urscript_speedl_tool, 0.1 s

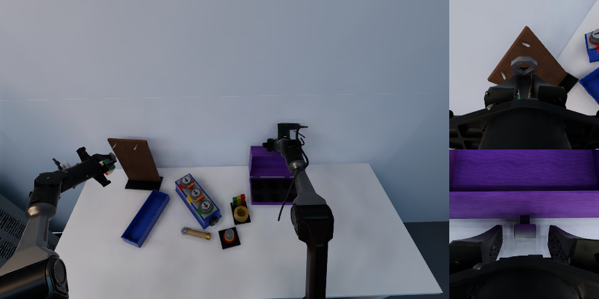R 228 734 691, 0 69 72, -100 -1 1, 54. L -401 619 508, 30 47 83, 57 61 -55, 18. Camera 916, 0 74 67, 100 0 0

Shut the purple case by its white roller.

speedl(in_tool([0.000, 0.000, 0.000, 0.00, 0.00, 0.00]), a=5) # right
rq_move(116) # right
speedl(in_tool([-0.064, -0.013, 0.076, 0.03, -0.12, -1.16]), a=5) # left
rq_move(255) # left
